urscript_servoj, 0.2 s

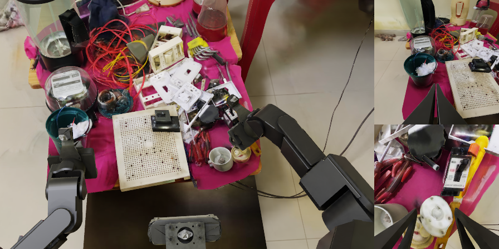R joints -44 27 47 -63 -45 17 60, 564 -184 43, 33 27 -90, 64 -77 0, 62. L joints 18 -40 -40 120 27 48 -45, 454 237 202, 91 0 -41, 0 -100 0, 2. Camera -110 10 1094, 56 -3 -83, -6 -100 0
servoj([-0.7628, 0.4728, 0.8202, -1.1060, -0.7922, 0.2987, 1.0448]) # right
rq_move(97) # right
servoj([0.3058, -0.6914, -0.6937, 2.1012, 0.4718, 0.8425, -0.7875]) # left
rq_move(250) # left

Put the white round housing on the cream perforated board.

rq_move(102) # right
rq_move(249) # left
